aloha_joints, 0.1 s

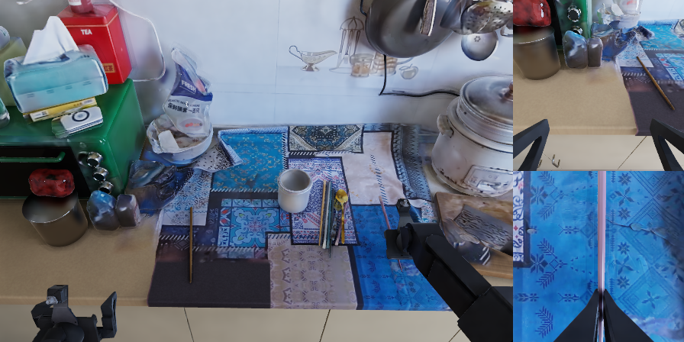R joints -49 45 59 -69 -67 -17 56, 562 -374 27, 41 1 -91, 2 -100 0, 4. L joints -14 -17 16 123 24 -4 -44, 369 322 126, 93 -1 -35, 0 -100 2, 100. Camera -2 -21 872, 70 1 -71, 1 -100 1
[-0.239, -0.291, 0.287, 2.149, 0.417, -0.061, -0.760, 1.00, -0.856, 0.789, 1.023, -1.208, -1.173, -0.298, 0.972, 0.04]

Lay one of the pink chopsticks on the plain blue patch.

[-0.239, -0.291, 0.287, 2.149, 0.417, -0.061, -0.760, 0.99, -0.846, 0.797, 1.023, -1.199, -1.177, -0.285, 0.965, 0.00]
